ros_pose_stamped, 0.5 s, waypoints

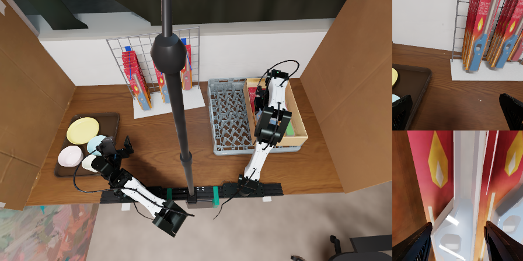R 371 -381 161, -1 0 -100, -4 -100 0, 54. L 223 337 200, 99 6 -13, 7 -99 12, 91. Camera -186 -19 976, 49 -1 -87, -4 -100 -1
right_pose: {position: {x: 0.3709, y: -0.3807, z: 0.1608}, orientation: {x: -1.000, y: 0.022, z: 0.007, w: 0.001}}
right_gripper: {position: 0.0537}
left_pose: {position: {x: 0.2226, y: 0.3371, z: 0.1999}, orientation: {x: 0.750, y: 0.067, z: 0.658, w: 0.021}}
left_gripper: {position: 0.0910}

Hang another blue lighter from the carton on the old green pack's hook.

right_pose: {position: {x: 0.3706, y: -0.3806, z: 0.1564}, orientation: {x: -1.000, y: 0.021, z: 0.007, w: 0.001}}
right_gripper: {position: 0.0431}
left_pose: {position: {x: 0.2226, y: 0.3371, z: 0.1999}, orientation: {x: 0.750, y: 0.067, z: 0.658, w: 0.022}}
